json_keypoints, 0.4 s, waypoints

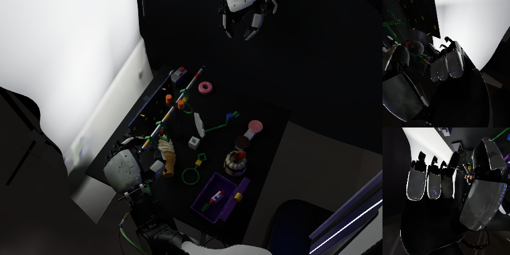R 429 -293 200, -12 56 -82, -98 -21 0, 30, tips 36 99 71, 38 44 76, 22 74 7, 37 72 -7, 50 71 -23. L 524 131 128, -8 -98 -17, 94 -13 30, 38, tips 24 -102 79, 24 -39 81, 19 -76 9, 34 -74 0, 49 -77 -18. Camera 273 443 832, 21 -50 -84, -92 -40 0
{"right": {"points": [443.9, -360.0, 297.9, 453.9, -287.4, 199.6, 405.1, -297.7, 199.7], "thumb": [35.6, 98.8, 70.9], "index": [37.9, 44.0, 76.1], "middle": [21.9, 74.3, 6.7], "ring": [37.4, 72.2, -6.6], "little": [49.5, 71.5, -22.5]}, "left": {"points": [534.1, 249.2, 148.1, 551.4, 127.5, 136.6, 496.5, 135.2, 119.2], "thumb": [24.0, -102.0, 78.7], "index": [23.9, -38.5, 80.5], "middle": [19.0, -75.8, 9.0], "ring": [34.4, -74.3, 0.2], "little": [48.8, -77.3, -18.3]}}

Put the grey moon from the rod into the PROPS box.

{"right": {"points": [443.9, -360.2, 297.7, 456.3, -287.1, 199.5, 402.6, -298.4, 199.6], "thumb": [35.6, 98.5, 70.8], "index": [37.9, 44.7, 75.8]}, "left": {"points": [533.1, 241.9, 145.5, 532.1, 122.7, 128.6, 513.2, 125.3, 122.8], "thumb": [24.6, -97.3, 77.7], "index": [24.4, -42.5, 79.4]}}
